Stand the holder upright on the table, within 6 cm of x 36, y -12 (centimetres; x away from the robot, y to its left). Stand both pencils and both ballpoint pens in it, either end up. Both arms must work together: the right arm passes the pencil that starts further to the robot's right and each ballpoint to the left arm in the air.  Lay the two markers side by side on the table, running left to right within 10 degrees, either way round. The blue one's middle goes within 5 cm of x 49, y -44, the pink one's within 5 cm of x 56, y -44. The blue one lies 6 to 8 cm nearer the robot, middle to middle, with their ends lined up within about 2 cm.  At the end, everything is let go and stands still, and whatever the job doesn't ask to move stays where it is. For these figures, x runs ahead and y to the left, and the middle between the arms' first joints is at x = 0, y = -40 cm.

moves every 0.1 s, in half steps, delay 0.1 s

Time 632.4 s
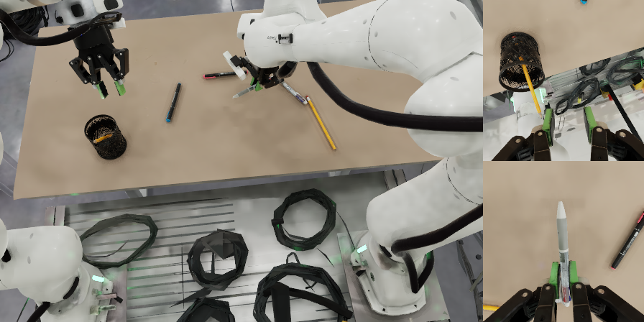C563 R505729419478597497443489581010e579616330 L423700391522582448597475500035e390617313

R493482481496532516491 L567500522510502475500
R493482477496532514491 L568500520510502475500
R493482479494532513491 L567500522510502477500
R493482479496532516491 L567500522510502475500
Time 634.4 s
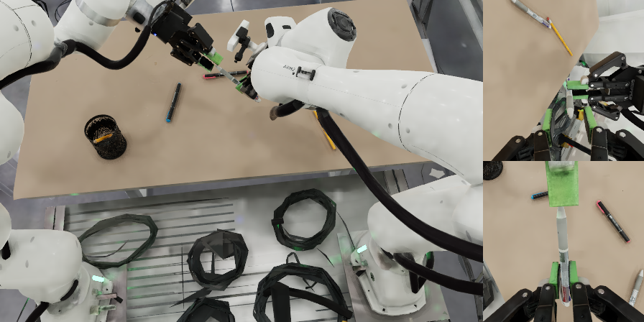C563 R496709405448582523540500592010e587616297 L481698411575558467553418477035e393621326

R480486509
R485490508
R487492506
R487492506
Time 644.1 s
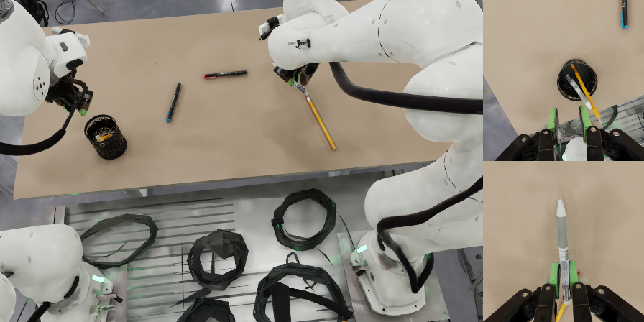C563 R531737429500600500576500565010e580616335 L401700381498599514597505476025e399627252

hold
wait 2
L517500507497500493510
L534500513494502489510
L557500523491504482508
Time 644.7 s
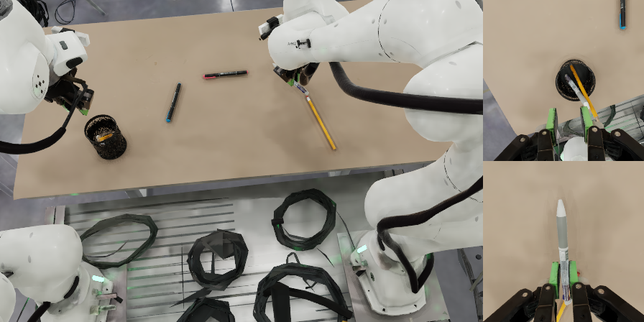C563 R531737429500600500576500565010e580616335 L403700382501599513597502477032e399626253

L566498528489506478500
L571496527489506476500
L567496526489506478500
L567498524489506478500
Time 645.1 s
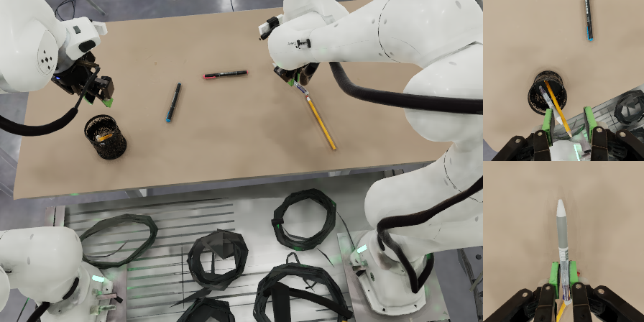C563 R531737429500600500576500565010e580616335 L416700387516599505595486474036e395621264

L569498527489506476500
R489492490503496505491 L569498527489506476500
R479482481507490509491 L567496526491506478500
R465472466512486516491 L567496526491506478500
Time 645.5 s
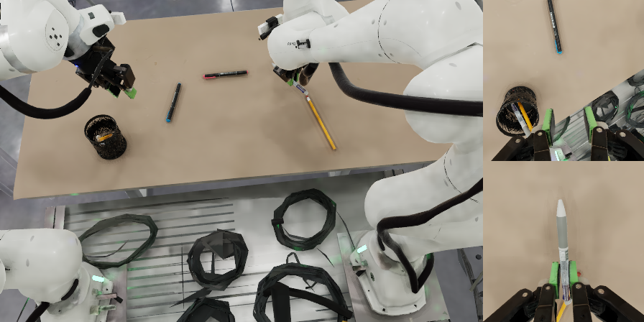C563 R530736429498600502575500566010e580616333 L430700392531595497591469471036e392617276

R460470459515484521491 L567496526489506478500
R458468459515482522491 L567498526487506478500
R461468462515482522491 L568496529489506478500
R459468463515484522491 L569496527491506476500
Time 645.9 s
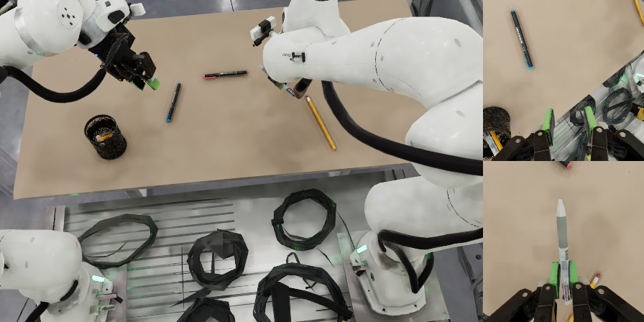C563 R521729421484598511566502575010e578615318 L444699397545589489584454471036e391615289

R459470463515484522491 L567496524489504476500
R459468461515482521491 L567498526489504478500
R459466463515482521491 L566496528489506478500
R459468461515484522491 L569496527489506478500
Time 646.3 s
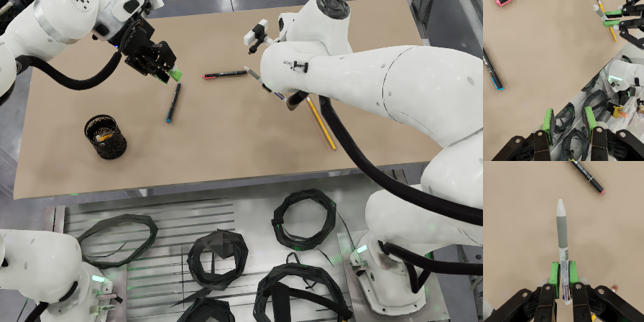C563 R512722413468593518555503584010e581615306 L458699402558579481574439472036e391615302

R459468461515484522491 L567496526489506478500
R458466467513484520491 L566496528491506478500
R458464471511484518491 L566496528491506476500
R474480486506492511491 L540498518494504485500
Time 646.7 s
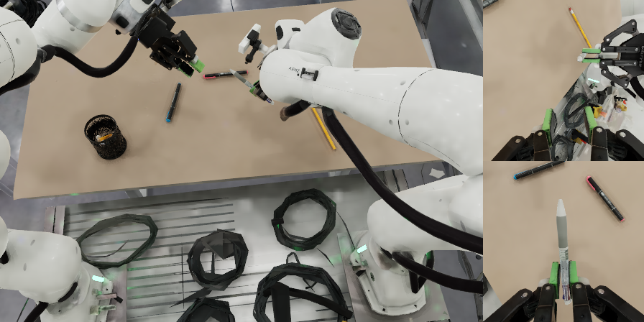C563 R503715406453585522544501590010e586616298 L471698407568568473563426475036e393617315

R478484499503498507491 L534498515494502489500
R475482506504498503491 L537494512496502489500
R467476507 L544496515494504487500
R481488505502500502491 L528502512495502491500
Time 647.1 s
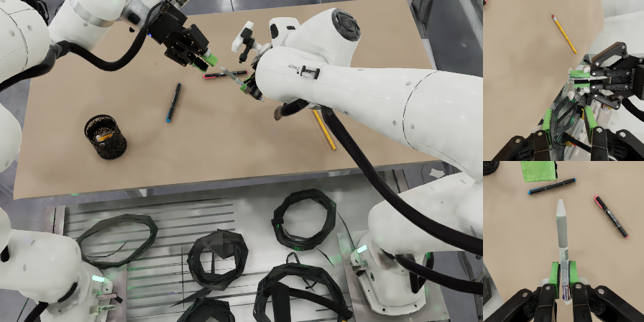C563 R498710405448582523540500592010e588616298 L479698410574560469555420477036e394619322

R487492508 L509498507
R484490510
R480488509
R487492508
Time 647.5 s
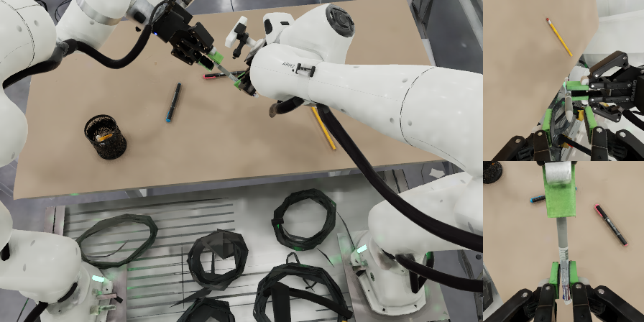C563 R494708406447582524540499592010e587616299 L481698411575558467553418477036e394621325

R491494507
R489492506
R487492506
R489494506
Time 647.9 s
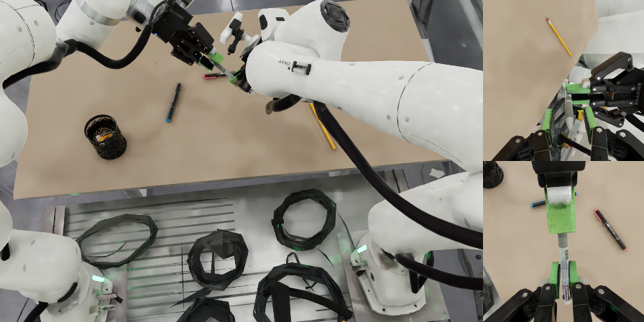C563 R492706407447582524540499592010e586616301 L481698411575557467553418478036e394621325

R495498503
hold
hold
hold
L500500498500500500464
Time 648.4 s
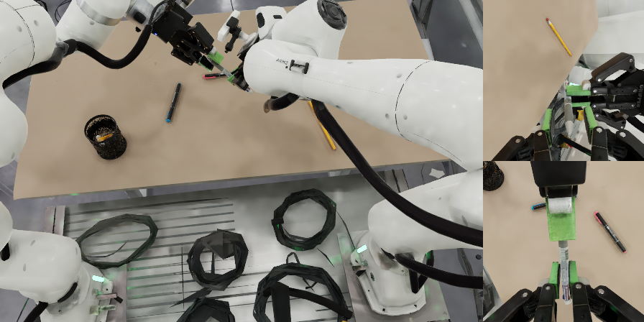C563 R491705408447582523540500592010e586615301 L481698411575557467553418478036e394621325

L500500498500500500464
L500500498500500500467
L500500500500500500475
L500500500500500500483
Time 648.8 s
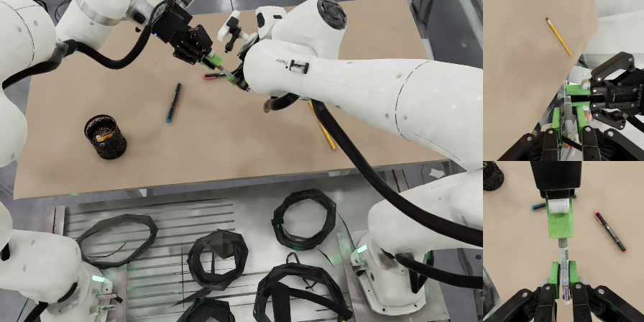C563 R491705408447582523540500592010e586615301 L481698411575557467553418478013e394621325

L502498500500500500489
R500500500500500500521 L502498500500500500489
R502500500500500500521 L502498500500500500489
R511486496498500500520 L485498492503500507490
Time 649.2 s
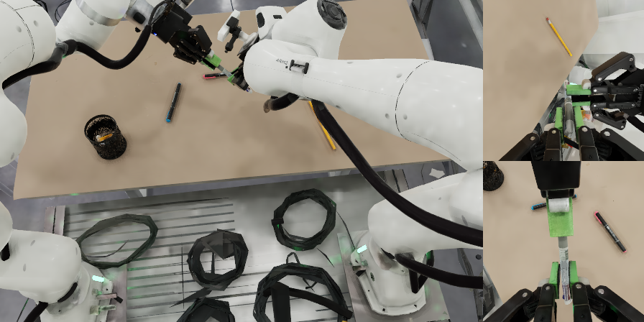C563 R491705408448582523540500592014e586616301 L481698411575557467553418478010e394620324

R522472491498500500512 L466498485506498513490
R543470484497506495500 L445496475511494520490
R557484482493512493500 L438496470511494522490
R561518485490518488510 L436498470511494524490
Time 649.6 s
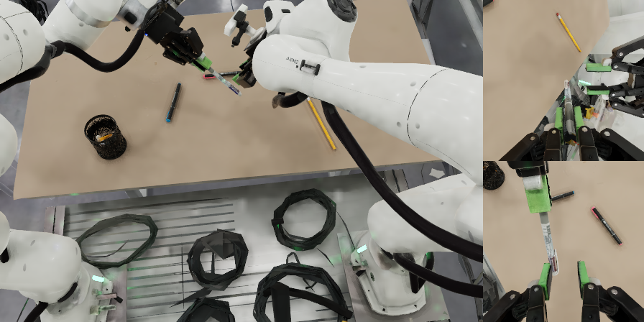C563 R497701406450583523543501590030e588617295 L474697408570566472561425475010e393618317

R556536490488520488510 L437498472511494524490
R554548494488522488508 L435498472513492524490
R552544494488522488500 L436498470513494524490
R552542492488520488500 L434498472513494524490
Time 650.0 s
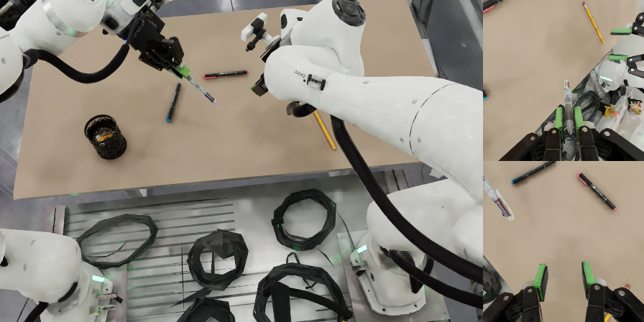C563 R509709405460589522557505582040e587618290 L461696401558579481574439472010e391615302

R550542491488520486500 L435498472510494526490
R552542494488522488500 L435498472511494524490
R552542494488522488500 L437496472513494524490
R552544494490522488500 L435496472513492524490
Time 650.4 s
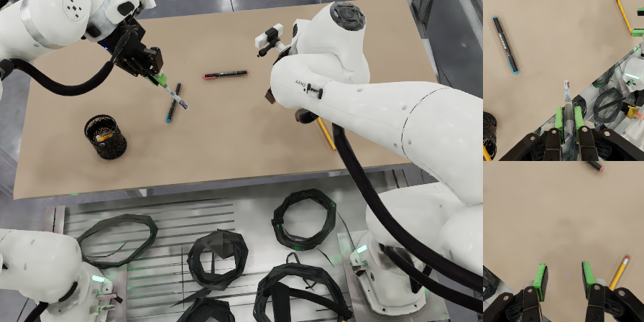C563 R519718403472594519570507571040e584619289 L448694395544589489584455470010e391615287

R550544493490520486500 L435496472513492524490
R550546493488520486500 L435496472511494524490
R549544495486522488500 L435498474511494524490
R551544496488522488500 L437496472510494526490
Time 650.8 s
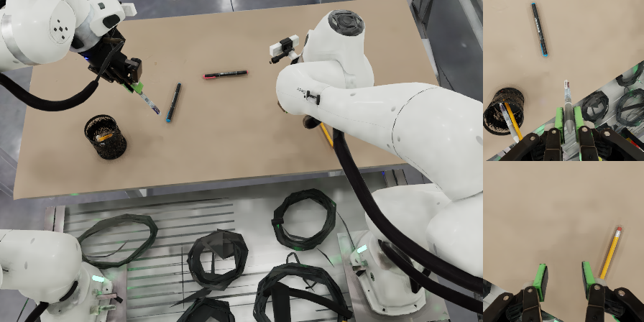C563 R530728402483598514581506559040e580619290 L435693390529596499592472472010e391617273

R552542494488520488500 L436494470512494526490
R529524494493512493500 L463498480508496515490
R525518498495510493500 L468500485506496511490
R529518496493512493500 L463500488506496513490
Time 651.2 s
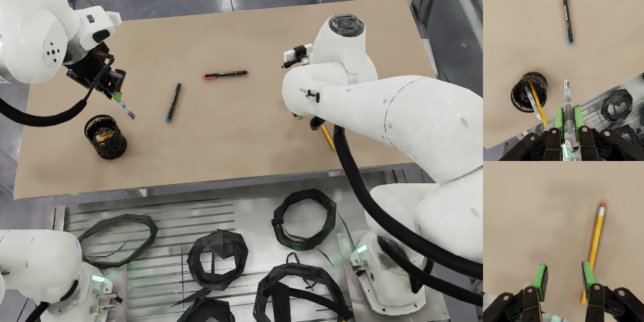C563 R539735401491599508588504548040e577618294 L424692384515599506596487473010e392621261

R537526494491514491500 L458494485508496515490
R518512499496508497500 L476496486505498509490
R512508498496504497500 L481502493503498509490
R517508496496506497500 L479502495503498509490
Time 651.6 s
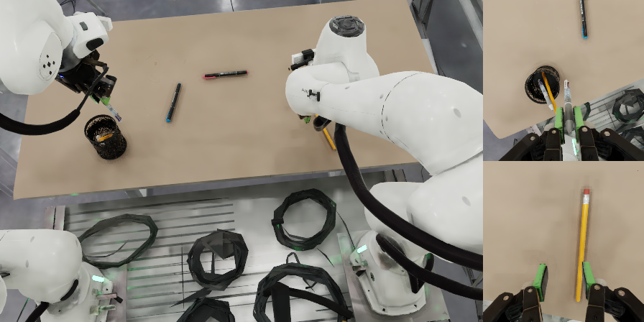C563 R544739400496600504591502541040e576618297 L418691382507599510597495475010e393624256

R521510497497506495500 L479498493505498509490
R514508498499506496500 L481496491503498507490
R510506498496506497500 L485500494503498507490
R514508498496504497500 L484500496501498506490
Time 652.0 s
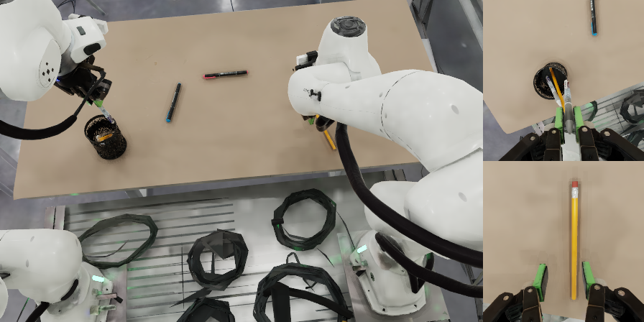C563 R548740400498600502593501536040e575618297 L415691380502599512597501476010e394626253

R514506500496504497500 L484500496503498507490
R510506500 L484498496503500505490
R504502499 L490498497
L494500499
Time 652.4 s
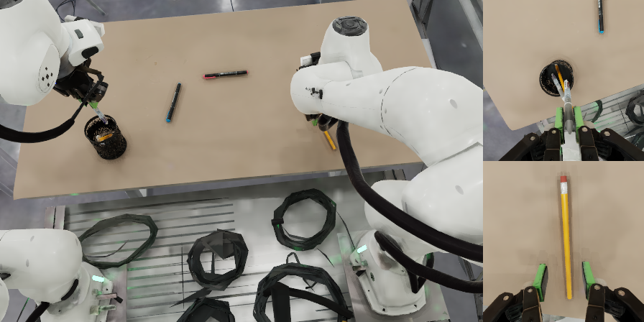C563 R550742400500600500594500534040e575617299 L412691379499599514597504477010e394627251

L496500501
L498500502
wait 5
R499508504500502500490 L499516504
R500516510500500500490 L499532506
